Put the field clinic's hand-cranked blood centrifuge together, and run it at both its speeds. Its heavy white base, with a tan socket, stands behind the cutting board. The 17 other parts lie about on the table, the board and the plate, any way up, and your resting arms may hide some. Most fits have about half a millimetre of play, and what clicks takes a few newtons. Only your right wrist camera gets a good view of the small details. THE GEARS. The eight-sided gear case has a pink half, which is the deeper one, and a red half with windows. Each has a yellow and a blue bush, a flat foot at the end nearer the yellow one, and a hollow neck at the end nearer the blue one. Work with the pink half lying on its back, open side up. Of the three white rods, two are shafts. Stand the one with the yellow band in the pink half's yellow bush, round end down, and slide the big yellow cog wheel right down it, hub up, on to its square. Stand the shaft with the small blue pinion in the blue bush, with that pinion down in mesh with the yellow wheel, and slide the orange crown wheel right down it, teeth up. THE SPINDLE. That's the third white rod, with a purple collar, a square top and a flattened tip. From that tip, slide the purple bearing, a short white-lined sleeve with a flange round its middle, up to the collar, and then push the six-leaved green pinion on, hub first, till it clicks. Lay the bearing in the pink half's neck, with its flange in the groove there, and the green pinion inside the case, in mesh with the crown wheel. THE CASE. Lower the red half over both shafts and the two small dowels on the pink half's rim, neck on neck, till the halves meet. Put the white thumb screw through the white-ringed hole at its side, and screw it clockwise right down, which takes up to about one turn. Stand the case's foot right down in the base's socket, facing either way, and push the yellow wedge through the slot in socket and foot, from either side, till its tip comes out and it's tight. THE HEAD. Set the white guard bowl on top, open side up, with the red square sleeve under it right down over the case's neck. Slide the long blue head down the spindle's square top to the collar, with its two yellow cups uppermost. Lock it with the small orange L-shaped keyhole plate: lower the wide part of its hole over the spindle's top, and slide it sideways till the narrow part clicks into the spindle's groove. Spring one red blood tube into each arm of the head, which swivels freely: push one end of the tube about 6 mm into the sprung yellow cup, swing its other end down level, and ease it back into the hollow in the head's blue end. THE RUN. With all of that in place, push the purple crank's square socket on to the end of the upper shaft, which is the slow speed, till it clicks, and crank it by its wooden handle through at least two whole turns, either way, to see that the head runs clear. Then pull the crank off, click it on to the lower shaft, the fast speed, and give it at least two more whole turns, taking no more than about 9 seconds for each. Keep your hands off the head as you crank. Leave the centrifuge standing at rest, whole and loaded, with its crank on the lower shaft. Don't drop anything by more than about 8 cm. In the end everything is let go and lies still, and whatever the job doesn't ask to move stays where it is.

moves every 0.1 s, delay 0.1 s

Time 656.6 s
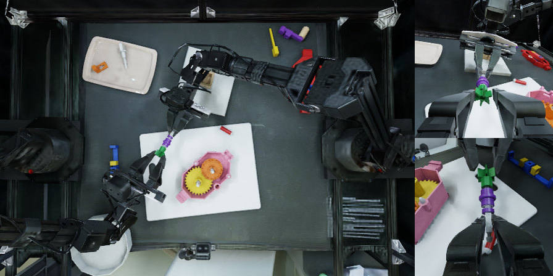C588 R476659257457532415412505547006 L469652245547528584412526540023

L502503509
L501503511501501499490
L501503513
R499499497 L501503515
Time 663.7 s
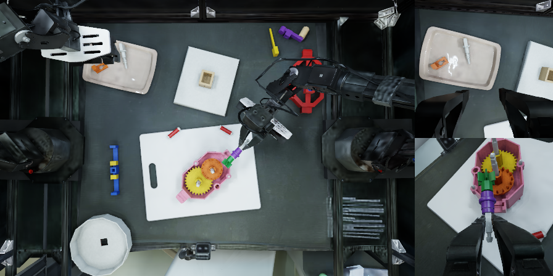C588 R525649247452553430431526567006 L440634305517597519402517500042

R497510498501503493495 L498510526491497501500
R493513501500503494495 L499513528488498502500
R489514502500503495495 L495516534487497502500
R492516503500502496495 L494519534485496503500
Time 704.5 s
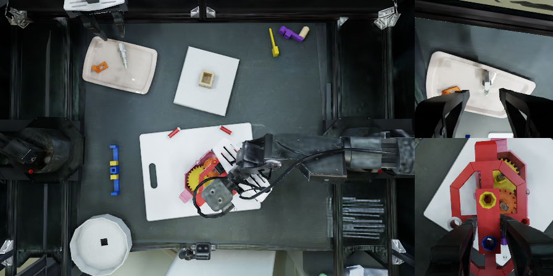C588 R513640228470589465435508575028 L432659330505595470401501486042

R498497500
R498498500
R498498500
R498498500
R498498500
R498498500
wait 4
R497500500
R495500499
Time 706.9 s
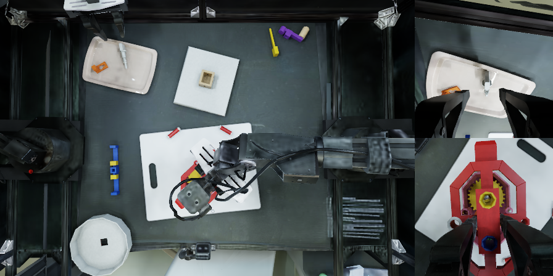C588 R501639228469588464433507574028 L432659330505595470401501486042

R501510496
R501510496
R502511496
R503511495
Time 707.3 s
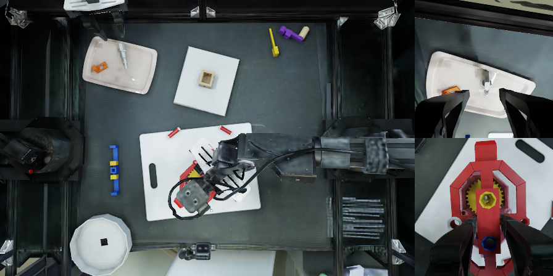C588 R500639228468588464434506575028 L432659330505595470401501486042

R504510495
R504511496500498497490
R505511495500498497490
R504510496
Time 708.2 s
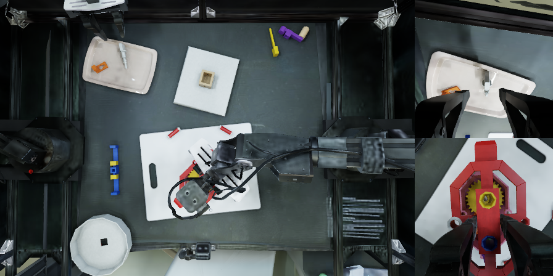C588 R500640228469588464433506574028 L432659330505595470401501486042

R504507496
R504507496
R503505497
R503505498
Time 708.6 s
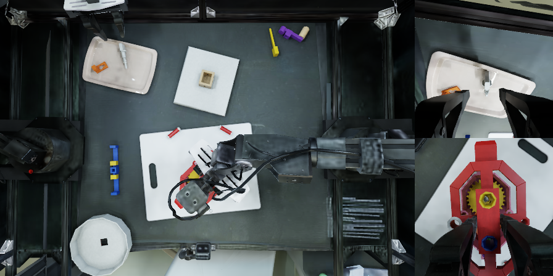C588 R501641228469588464433507574028 L432659330505595470401501486042

R503504498
R503504498
R503504498
R503504499
R501503499
hold
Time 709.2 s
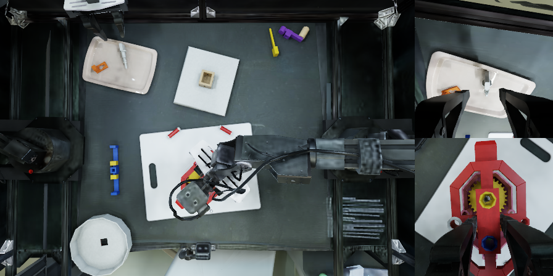C588 R501642227470588464433508574028 L432659330505595470401501486042

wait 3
R501500499
hold
hold
R500499499499500500490
hold
hold
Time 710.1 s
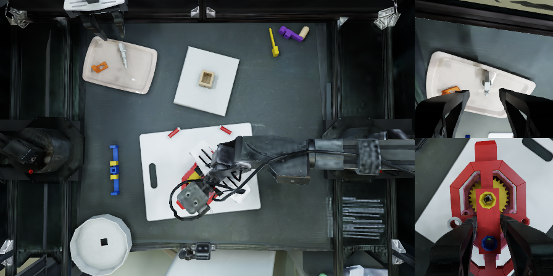C588 R501642227471588463433508573028 L432659330505595470401501486042

hold
R500500500
R500502501
R500504501
R500505501500500499490
R500505501
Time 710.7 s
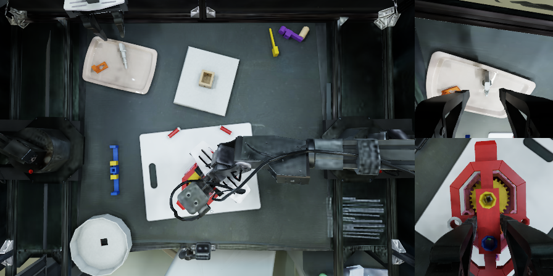C588 R502643226471588463432509573028 L432659330505595470401501486042

R500505501500501498490
R500504501
R500504501
R499503501
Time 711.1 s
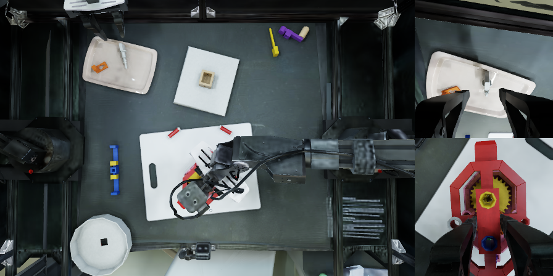C588 R502644226473589463433510573028 L432659330505595470401501486042

R499502501
hold
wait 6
R500501500500500501490
R500501500501500502490
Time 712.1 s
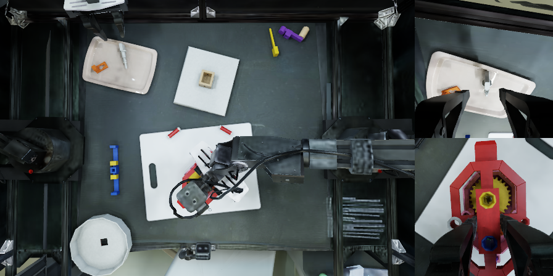C588 R502645227472589463433510574028 L432659330505595470401501486042

R500502500
R500501501501499502490
R500502500
R500503500
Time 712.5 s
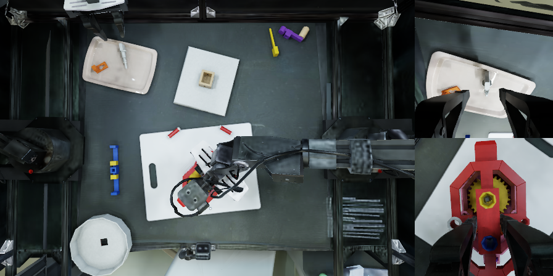C588 R502646227471589464433509574028 L432659330505595470401501486042

R500503499
R500504499
R500505499
R500506499
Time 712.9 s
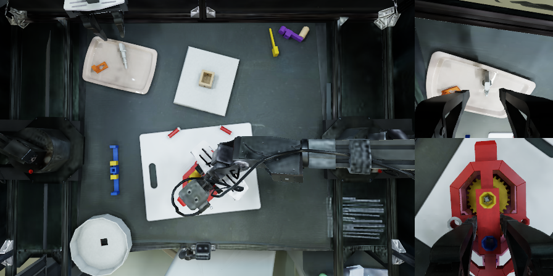C588 R501648227471589464433508574028 L432659330505595470401501486042

R500505499
R501505499
R501504499
R500502500
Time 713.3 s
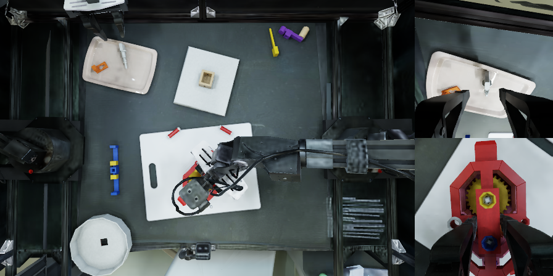C588 R502649227471589464433508574028 L432659330505595470401501486042

hold
hold
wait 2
R500501499
R500502500
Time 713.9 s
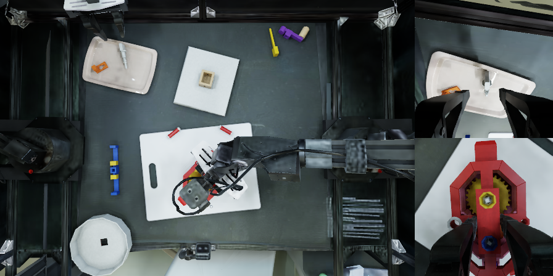C588 R502650227471589464433508574028 L432659330505595470401501486042

R500505499
R500507499
R500508499
R500508500
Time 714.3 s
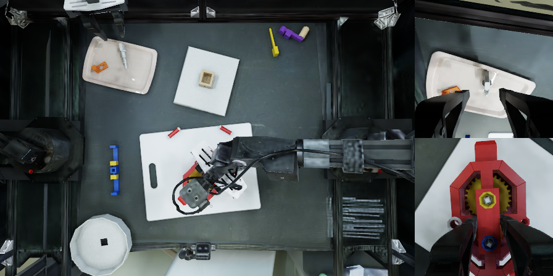C588 R501651227471589464433508573028 L432659330505595470401501486042

R501508499
R501508499
R501508499
R501508500
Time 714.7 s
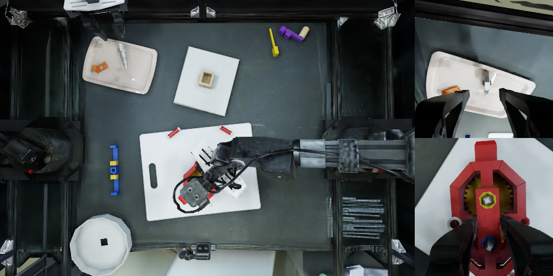C588 R501654227471589464433508573028 L432659330505595470401501486042

R500506500
R501506500
R501505500
R501505500
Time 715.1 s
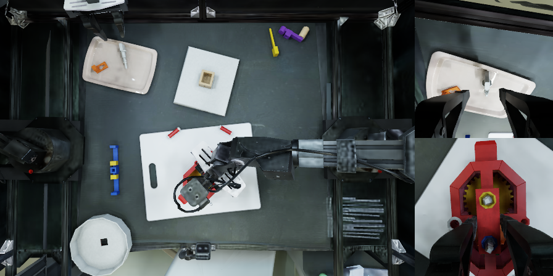C588 R501655227470588464432507573028 L432659330505595470401501486042

R502505500
R502505500
R502505500
R502505500
R502505500
R502504500
R502505500
R502504500
R502505500
R502504500
R502505500
R502505500 L501503499499499500494
R502505500 L501505499500499500494
R501504500500500499516 L502511499500499500493
R502503500500500499516 L503517497
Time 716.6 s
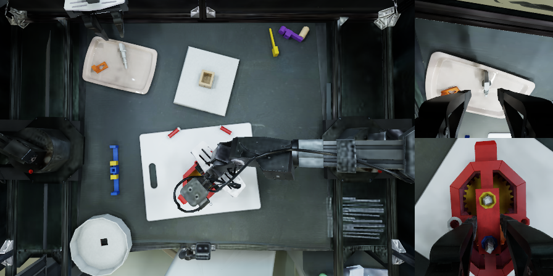C588 R501655227470588464433507573028 L433660331506595471401502485036

R502499500500500499514 L504518496
R502494501 L503517495
R503482502500499500500 L502515495
R504470503499499502500 L501514494
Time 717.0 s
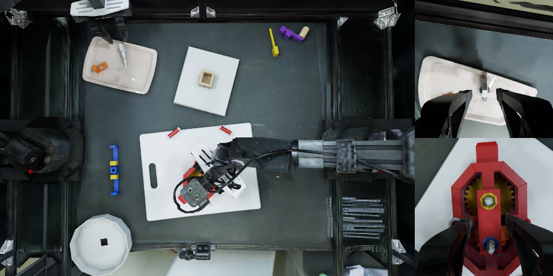C588 R502654226471588463432508573042 L434665330506596471401502485034

R509463508496496506508 L501513494
R514462515493495510508 L501512494
R523468520490493512514 L501511495
R527474521489493512510 L501509495
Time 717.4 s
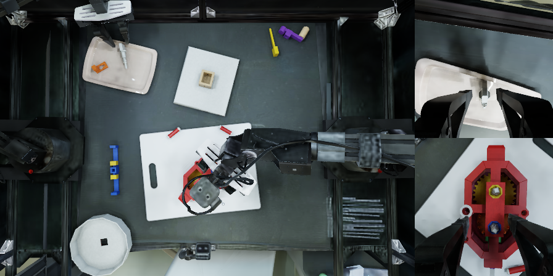C588 R506646228469584456426508567051 L434668329506596471401502485034

R521481516492496508506 L500507496
R518485513493497507500 L500505496
R518487510493496507500 L500504497
R517487510493496507500 L499504496
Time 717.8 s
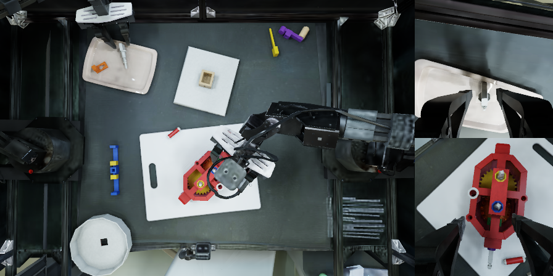C588 R514640234464575445420505559059 L434669329506596471401502485034

R514488510494497505500 L500503497
R510490507496498504500 L500503497
R509491505496499503500 L500503497
R508492505497499503500 L500503497
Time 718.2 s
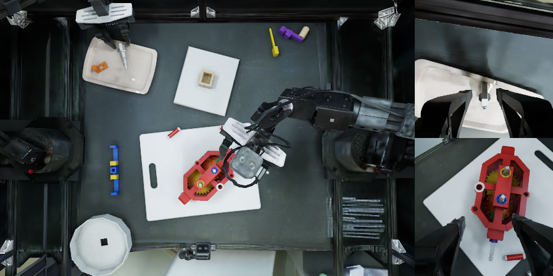C588 R518638236463571440417504556059 L434670329506596471401502485034

R508492506497499503500 L500503497
R507493506497499503500 L500503497
R508493506497498503500 L500503497
R507493505497499503500 L500503497
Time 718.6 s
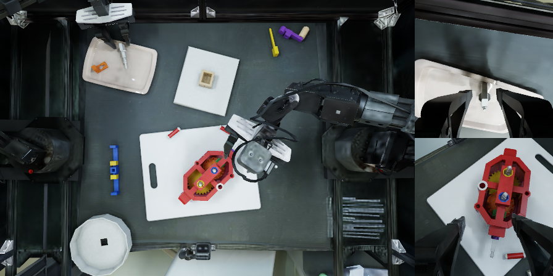C588 R520636238462568437416503554059 L434670329506596471401502485034

R505495504 L500503497
R502496502 L500503497
R501497501 L500503497
R502497501 L500503497
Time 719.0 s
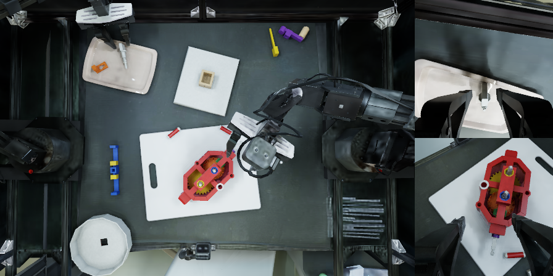C588 R522636238462566436415503553059 L434670329506596471401502485034

R502497501 L500503497
R501497501 L500502497
R501497501
R501496502
R501496502
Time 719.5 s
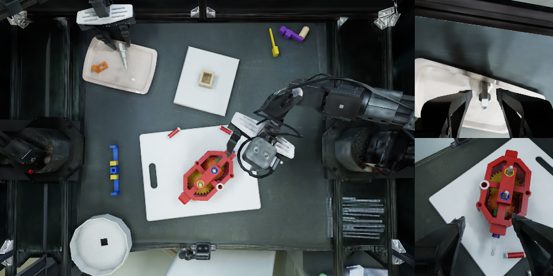C588 R522636238462566435415503553059 L434670328506595470401501485034

R500496502
R500496502
R500496502
R501497502
R500496502
R501498502
R501498501
R501498501
R500497501
R500498501
R500498501
R500498501
R501498501
R501498501
R500498501
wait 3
L500501500499500500466
L500500501499500500466
L500500500499500501480
